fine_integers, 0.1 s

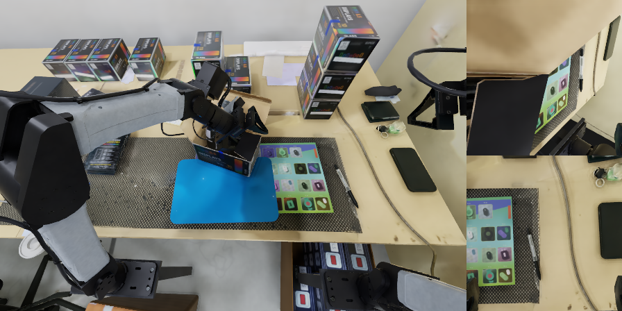R 274 -354 303, 45 0 -89, 1 -100 0, 98. L 353 -26 122, -2 -75 -66, 3 -66 75, 98. Camera 35 -4 563, 51 5 -86, 4 -100 -3
27396,-35407,30309,30545,201,7311,9809,35312,-2604,12171,22913,249,-400,9820

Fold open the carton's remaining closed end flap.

27395,-35408,30310,30544,208,7311,9820,35340,-3189,15443,22892,249,-354,9820
